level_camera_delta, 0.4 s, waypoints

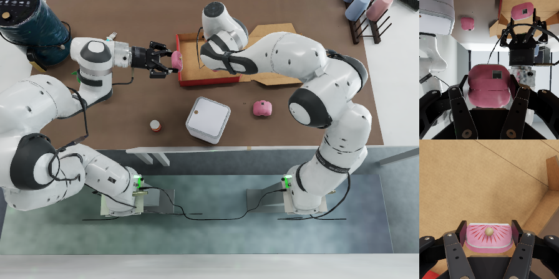R 33 1062 664, 6 100 5, 57 0 -82, 64. L -127 878 548, 94 34 6, -6 1 100, 64. Camera 1131, 0 96 27, 100 0 0

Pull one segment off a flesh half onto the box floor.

R500532507498498502460 L500500500500500500460
